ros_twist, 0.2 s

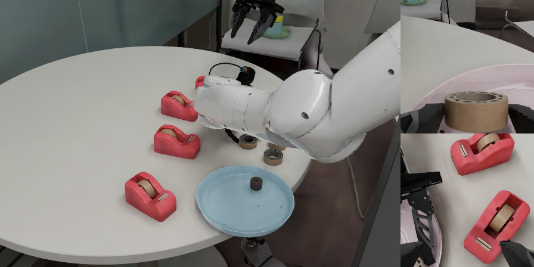R 409 -275 168, 29 49 -82, 86 -51 0, 48. L 347 -239 26, -16 -90 -40, -98 18 -1, 39. Camera 192 712 562, 26 -78 -57, -95 -32 0

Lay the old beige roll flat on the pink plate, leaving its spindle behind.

right_twist: {linear: {x: 0.001, y: -0.002, z: 0.004}, angular: {x: 0.00, y: 0.00, z: 0.00}}
right_gripper: {position: 0.047}
left_twist: {linear: {x: 0.000, y: 0.000, z: 0.001}, angular: {x: 0.00, y: 0.00, z: 0.00}}
left_gripper: {position: 0.052}
